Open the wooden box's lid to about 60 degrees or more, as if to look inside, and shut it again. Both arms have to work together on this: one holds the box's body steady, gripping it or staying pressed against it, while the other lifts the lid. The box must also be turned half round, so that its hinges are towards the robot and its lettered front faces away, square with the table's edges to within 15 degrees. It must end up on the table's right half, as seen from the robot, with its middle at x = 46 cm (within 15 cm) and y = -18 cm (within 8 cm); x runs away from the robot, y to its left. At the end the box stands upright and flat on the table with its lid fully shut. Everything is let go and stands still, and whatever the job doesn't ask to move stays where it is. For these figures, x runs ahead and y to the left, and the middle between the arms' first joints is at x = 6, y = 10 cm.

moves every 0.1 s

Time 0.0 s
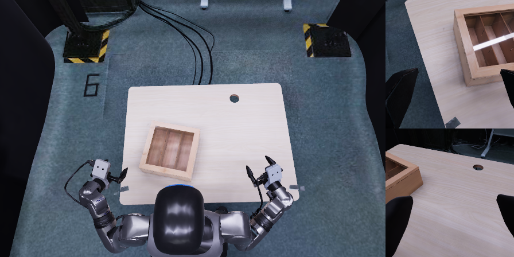C569 R555753315458528587591505542082e541745245 L423751312531558575593497463082e431739244

R495500500501496496500
R490501500501491493500
R484502500502486488500
R482502500502484486500e514493495
R480503500503482485495e516492494
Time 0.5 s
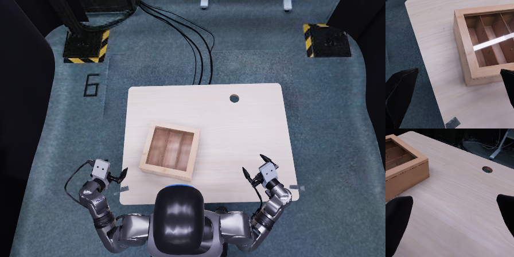C569 R550754315449534579582491557081e543744244 L423751312531558575593497463082e431739244

R478501500503482486495
R477501501504482487495
R479502500504483485500
R479502500504482484500e515492502
R480502500503482485500e518490503
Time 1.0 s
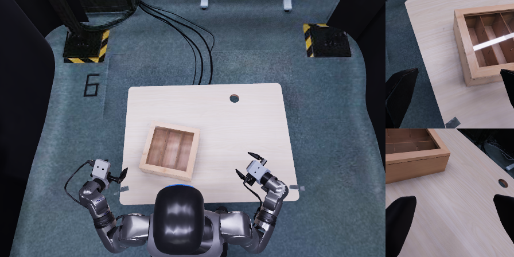C569 R541755315438544565560473576076e549741244 L423751312531558575593497463082e431739244

R479503500503482485500
R478503501503482487500
R480503501504482485494
R481504500504482485494
R481505500503483485495e514490511
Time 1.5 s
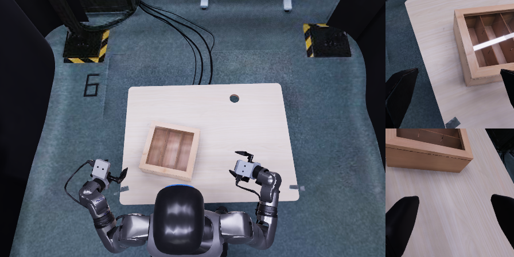C569 R532757315433556548529461587070e554739248 L423751312531558575593497463082e431739244

R481505500503483485500e515489513
R480506500503483485500
R480506501504483486500
R482506501504482485495
R482507501504482485495
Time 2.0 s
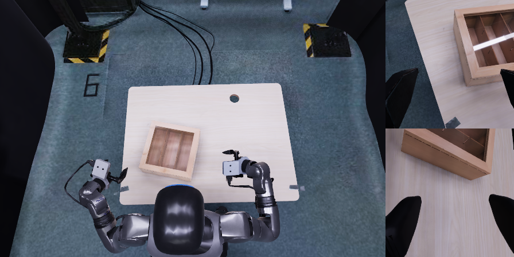C569 R523759315436569532495454589065e558736255 L423751312531558575593497463082e431739244

R483508501503483484500e506491522
R483509500503483484500e506490523
R483510500503483485500
R481510501503484486500
R484511502503484485494
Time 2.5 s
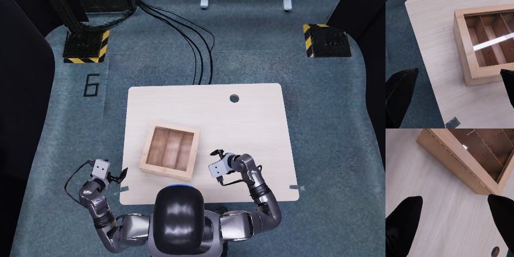C569 R515763315446582518461456581063e559733265 L423751312531558575593497463082e431739244

R484511502503484484494e495493526
R484512502503483484495e494492527
R485512501503483484500
R485513502503484485500
R484513502503484485500
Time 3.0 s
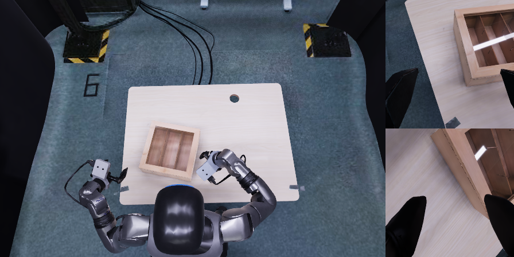C569 R506768315462592508431466564057e554731277 L423751312531558575593497463082e431739244

R484513503503484484500
R485512504504484484500e482490527
R486512505504484484494e482487527
R486513503503484484494
R485513503503485486494
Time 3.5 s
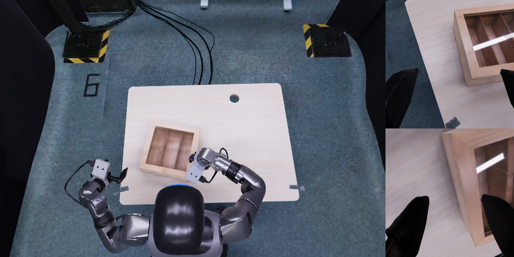C569 R498774315482598503411482542051e546729288 L423751312531558575593497463082e431739244

R489510505504487488500
R492507507504490490500
R495502507503494494500e489488513
R495500507503495495500e491486513
R494501505502496496500
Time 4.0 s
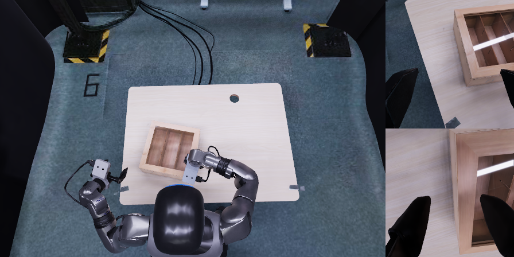C569 R496778316495600504404494527049e539726293 L423751312531558575593497463082e431739244

R492502504501496496500
R492501506502495496500
R492500507503495495500
R493499508503496496500e488489509
R496497509503498498500e493490508
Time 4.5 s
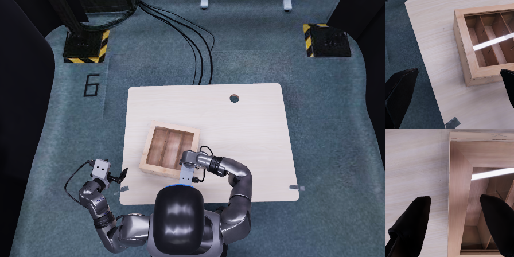C569 R493780316502600505402501518049e534725295 L423751312531558575593497463082e431739244

R498496506
R498496505
R497495506
R497495506
R497495505
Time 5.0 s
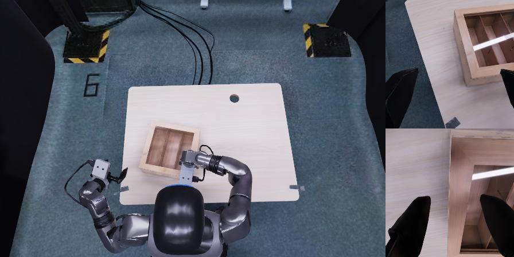C569 R493780316502600505402501519049e534724296 L423751312531558575593497463082e431739244

R497496504
R498498503
hold
hold
hold
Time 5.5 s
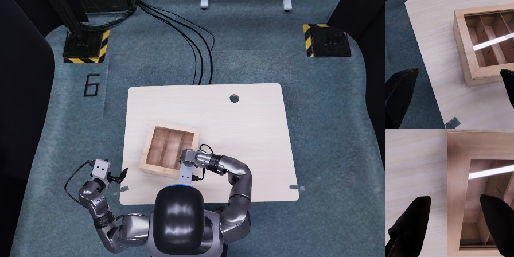C569 R492779317501600506402500519049e533723296 L423751312531558575593497463082e431739244

hold
R499506500500500500491
R498510500500500500491
R500513500501500499495
R502513499
R502510499
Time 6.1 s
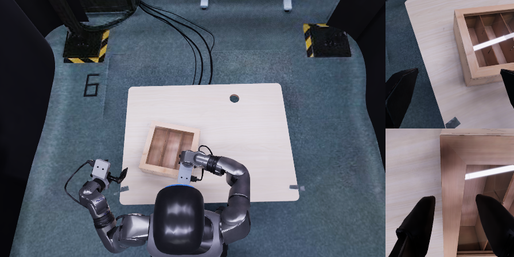C569 R491782317500600506402499520040e532724296 L423751312531558575593497463082e431739244

R502509500
R503510500
R503511499
R503511499e498499501
R503508499e499498501
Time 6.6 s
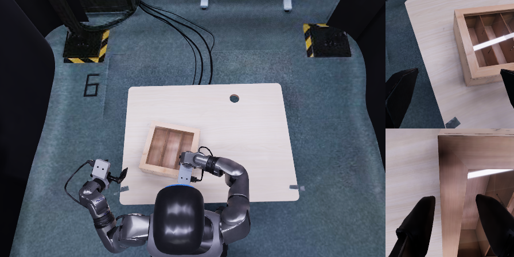C569 R491785318501600507402499519040e531725296 L423751312531558575593497463082e431739244

R503505498
R503504498
R503504498
R504504498
R504504498
R503504498
R503504498
R503504498
R503504498
R503504498
R503504498
R503504497
R503501498499500499494
R504499498499500499494
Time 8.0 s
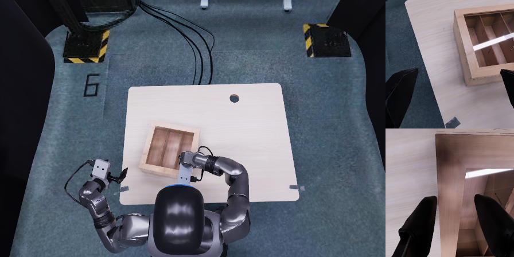C569 R491785318500600507402499519036e531724296 L423751312531558575593497463082e431739244

R504499498499500499464
R503499499499500499466
R500500499499500500478
R500500499499500500478
R500500499500500500478
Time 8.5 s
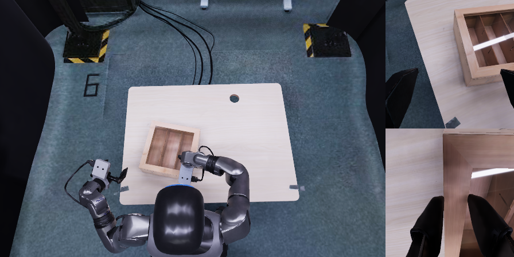C569 R492785318502600507402500519024e531724296 L423751312531558575593497463082e431740244

R501498498500502500490 L508508502500503500492
R501497496500504500490 L516515503501507500492
R502496493500508500490 L521521504501510500487
R502495492500511500490 L521522504501510500490
R503496491501515500490 L521522505501510500487
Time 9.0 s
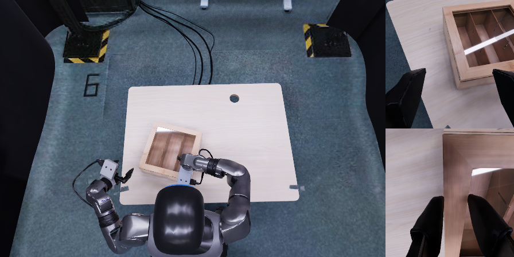C569 R491784314501600505404500527024e532726295 L431758313541556572588496453064e434741243

R505497490501518500490 L522522504501510500491
R506498490502521499490 L522522504501511501487
R506498490502522499490e502503498 L523521505501511501491
R504498490502523499490e499501499 L523522505502511500487
R504499489501524499490 L523522505502510500490
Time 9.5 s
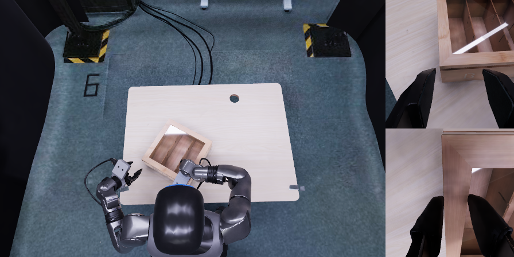C569 R492784308503600505416500554024e533728293 L440767314551555566580496441044e437743244

R503499489501524499490 L523522505502510500487
R503499489501523499490 L524521505501511500491
R504499492502524499490 L524522504501511500487
R503500493502524499490e491499502 L524522504501511500491
R502500494502524499490e489496504 L524522504501511500487
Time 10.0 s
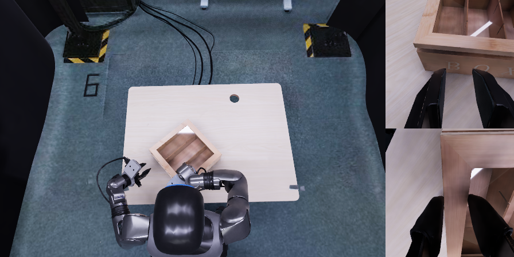C569 R492784303505600503438501579024e530731291 L450777316561554559571497429024e439744248

R502500494501523499490 L524522504502511499491
R503501496500516499490 L517515502501507499495
R502500499501512499490 L516513501501507500491
R501500499501509500490 L516512502501507500492
R503500499501510499490e495495504 L517513503501507500500
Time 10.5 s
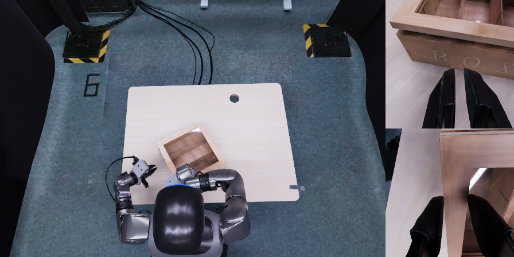C569 R492783301506600503456501590024e527730292 L456783317567553552563497422009e440745253

R502500500501506500490e496494505 L512509502501505500500
R502503500500504499490 L510507501501504500491
R501505499 L510506502501504499491
R503505501 L510506502501504499500
R502505500 L510506502501504499500
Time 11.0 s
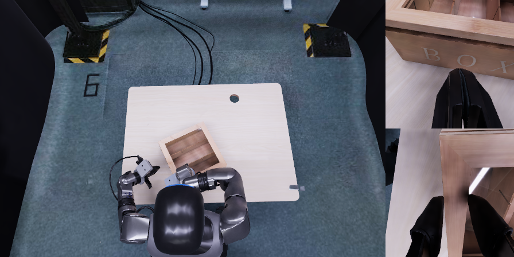C569 R491784301507600503459500591024e525729293 L459787317570552549559497419000e441745256

R502505500 L510506501501504500500
R502505500 L510505502501504500500
R502505500 L510504502501504500500
R502503500 L507502501
R502502500e500497502 L505501501
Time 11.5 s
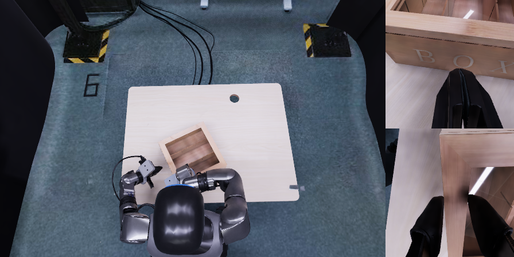C569 R491785301507600503459500591024e525730292 L462789317571552547556498417000e441745258

R503502499e500497502 L504499501
R503503499 L504499501
R503502499 L504499502
R503502499 L504499502
R503502499 L503499502
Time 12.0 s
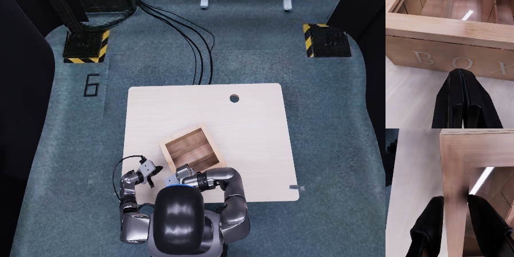C569 R491785301506600503459500591024e525729293 L462789318572552547555498417000e441745258

R503502499
R503502499
R503502499
R503502499
R502502499
R502502499
R502502499500500499490 L503500503500501500500
R501502499500499499490 L507500506500502500500
R501502499500498499490 L509501507499503500500
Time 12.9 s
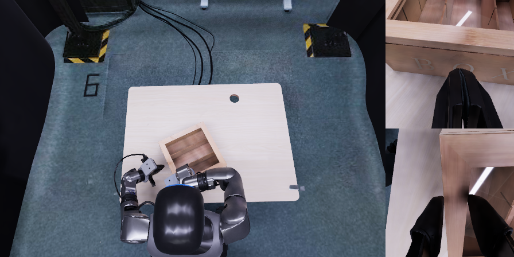C569 R491785301507600503459500591024e525729293 L464788319573551545554499416000e442745260

R501502499500497499490 L509502507499503500500
R500502499500496500490 L509502507499503500500
R500502500500496500490 L510502507499503500500
R500495500498496502490 L507502504
R499489499497497505490 L504501501
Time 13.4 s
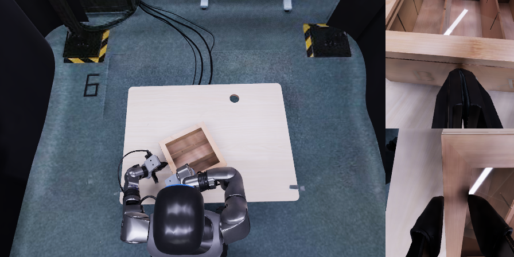C569 R492785302506600502457500590024e526729293 L468789322574552542551497414000e443744264

R499484499496498507490 L503499501
R496481499496499509490 L501498501
R496483500496499509490 L498488499
R495485500496499508490 L495478498
R495488500496499508490e510491504 L505481504
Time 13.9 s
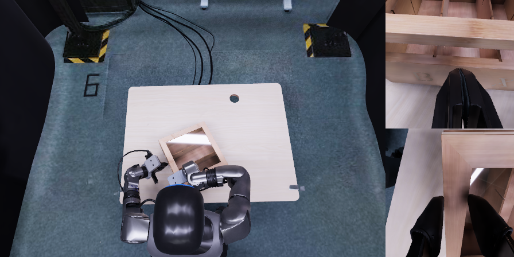C569 R493780302496600497457501590024e533727294 L468786321574553541549498413000e443745262

R496489500497499508490e510492504 L514489512
R497490500497498508490 L515507511
R496491500497499507490 L511520506
R499482502495499509490 L505518501
R502471504494499512490 L502510498
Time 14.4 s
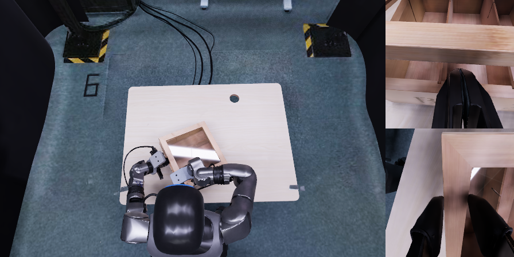C569 R494775302485599492457501590024e539724294 L473786326575550543550500413000e445744267

R507462505494499514490 L499508495497499501500
R510459507494499514490 L499508494496499501500
R508465507495499511490 L498508494496499501500
R511466509495499511490 L498508494496499501500
R515466511495499512490e526477492 L498508494496499501500
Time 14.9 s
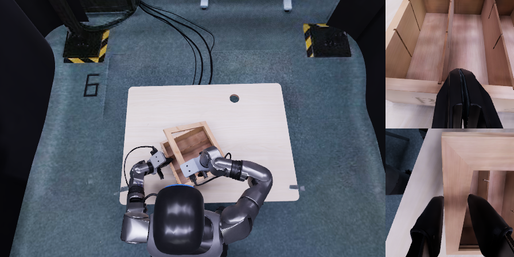C569 R500762305470594484456501590024e551718291 L474786326575549543550501413000e445744267

R517466512495499512490e525476491 L498508494497500501500
R520469514495500513490 L497507494497500501500
R521472515494500513490 L498507494496500501500
R521473515495500512490 L498507495496499501500
R515481512497500508490 L497508495496499501500
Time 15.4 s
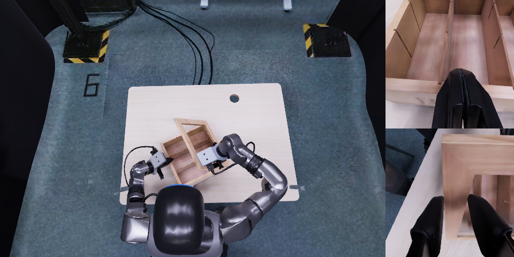C569 R510752310455586476455502589024e560711286 L474786326576549543549501413000e445744267

R513485511498501507490e507485496 L497507495496499501500
R513487511498501507490e506484497 L498507494496499501500
R513488511498501507490 L497507495496499501500
R510491509498501507490 L497507495496499501500
R509491509499502505490 L497508494497500501500
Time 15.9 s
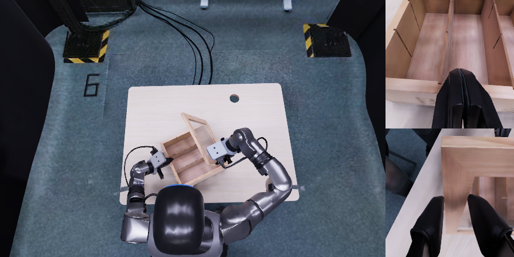C569 R515748312449581472454502589024e562707285 L474786326575549544550501413000e445744267

R507493507500502504490 L497507495497500501500
R507493507500502503490 L498507495497500501500
R508493508500502504490e501489500 L497507495496499501500
R509493508499502504490e501488501 L497507495496499501500
R508494508499502505490 L497507495496499501500
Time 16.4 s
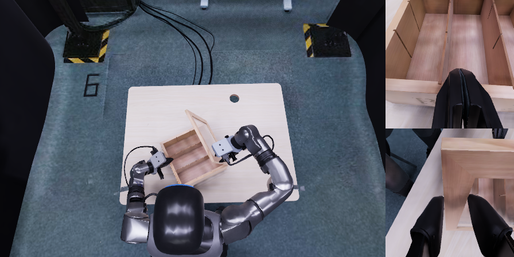C569 R518747314446578470454501589024e562705285 L474786326576549543549501413000e445744267

R505496505499502504490 L497507495496499501500
R503496505500502503490 L497507495496499501500
R501497503 L497507495496499501500
R501497503 L497507495496499501500
R500497503 L497507495496499501500
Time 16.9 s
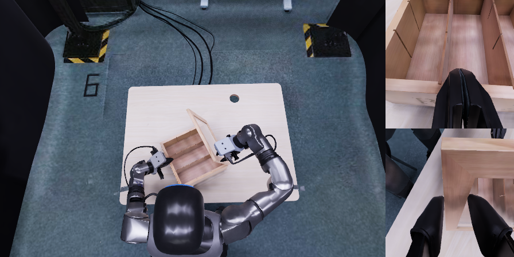C569 R519746315444577470454501589024e562705285 L474786326576549543549501413000e445744267

R500498503 L497507494496499501500
R500498503 L497507495496499501500
R500498503 L497507495497499501500
R500498503 L497507495497499501500
R500498502 L497506495497499501500
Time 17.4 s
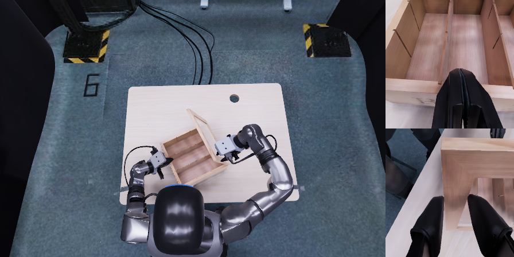C569 R519746315443577470454501589024e562705285 L474786326576549543549501413000e445744267

R500498502 L497507495497499501500
R499498502 L497507495497499501500
R499499501 L497507495497499501500
R499499501 L497507495497499501500
R499499501 L497507495497499501500
L497507495497499501500
L497507495496499501500
L497507495496499501500
L497507495496499501500
L497507495496499501500
R495501498 L497507495496499501500
R491502496501500499490 L497507495496499501500
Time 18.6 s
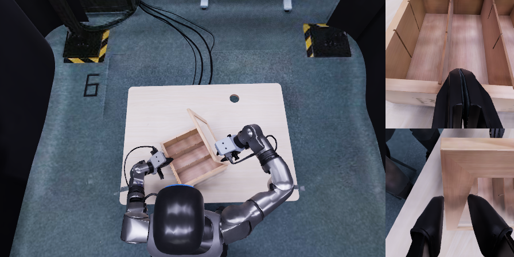C569 R519746315443577471456501590024e562705285 L474786326576549543549501413000e445744267

R480508491501500498490 L497507494496499501500
R472513486502500497490 L497507494496499501500
R467519483502499497490 L496500494497499501500
R467523481502498497490 L495493492497500501500
R476518484501497498490 L496492493
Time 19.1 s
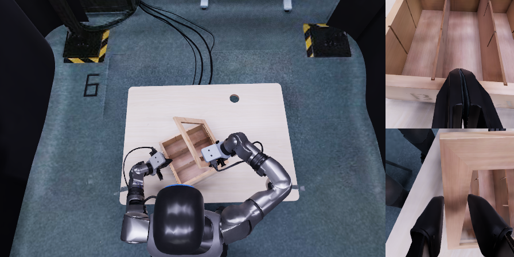C569 R508752311445580475459500591024e561707286 L472786324574552542550498414000e445745264

R480521485500497497490 L485489491
R479526484500497497490 L473487488
R481525484500497497490 L472486490
R485528485500497496490 L473481492503499498500
R486531485499497496490 L472476492504500498500
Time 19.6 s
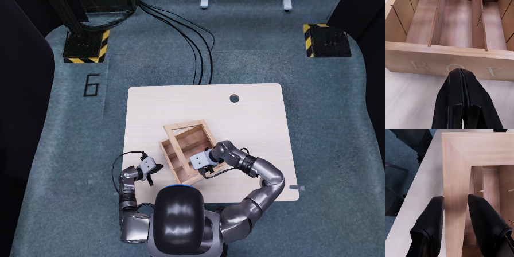C569 R499761307447582477458499591024e557712289 L462784317574555540550496413000e440744258

R488531486499497496490 L473477492504499498500
R491531487499498496490 L475472493504499498500
R493532488500498496490 L476468493504500498500
R495529489500498496490 L479469496504500498500
R497528490499498496490 L487473499504500498500
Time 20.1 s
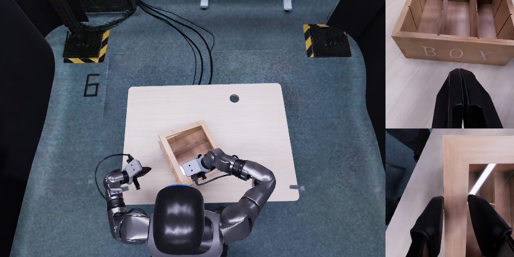C569 R493773304449583478458498591024e552719290 L451775313574553540550496413000e434742253

R499526491499498496490 L492479501504499499500e487492493
R500524491499497496490 L494482501503499499500e486492494
R501520492499497496490 L499487502503500499500
R502518492498497496490 L502490504503501498500
R502516492498498497490 L500493503503500499500
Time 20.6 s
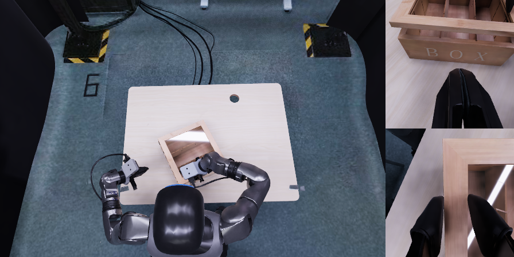C569 R491781304452585479458498591024e549723290 L450772312574553540550496413000e430740251

R503514492498498498490 L499494503503500499500
R503510492498497498490 L499494503503500499500
R503510492498497498514 L500494503503500499500e493495499
R503511491498497497507 L499495503e492495499
R502512491499497498500 L501497501
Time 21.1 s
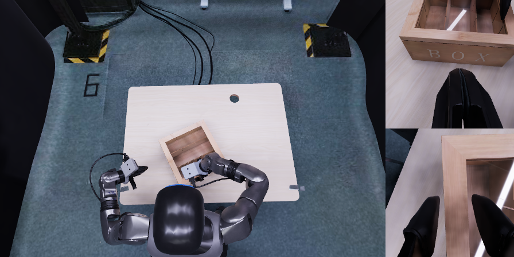C569 R493785304453586480460499592031e548724290 L449770313575552541550497413000e429739251

R498509489498495499500
R498506489498495500500
R499505488498495499500
R500505488497496499500
R500505488497496499500
